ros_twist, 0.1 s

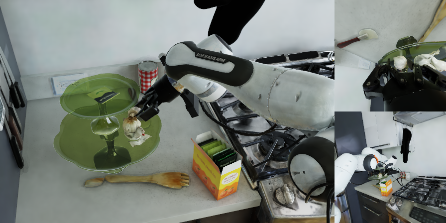R 838 181 133, 32 63 -71, -87 50 5, 63. Camera 38 470 822, 70 -35 -63, -44 -90 1

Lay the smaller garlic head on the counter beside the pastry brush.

twist: {linear: {x: 0.003, y: -0.002, z: 0.001}, angular: {x: 0.00, y: 0.00, z: 0.00}}
gripper: {position: 0.063}
